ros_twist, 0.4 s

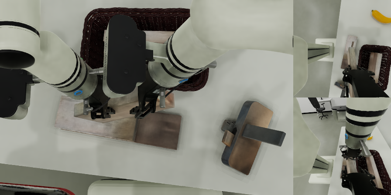R 267 -74 249, -8 50 -86, 100 4 -7, 52. L 262 -10 209, -6 -6 -100, 100 5 -7, 28. Camera 134 -200 850, 21 17 -96, 3 -98 -17

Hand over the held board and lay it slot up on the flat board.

right_twist: {linear: {x: 0.000, y: -0.001, z: -0.001}, angular: {x: -0.01, y: 0.01, z: 0.00}}
right_gripper: {position: 0.000}
left_twist: {linear: {x: -0.001, y: 0.001, z: 0.000}, angular: {x: 0.00, y: 0.00, z: 0.00}}
left_gripper: {position: 0.000}
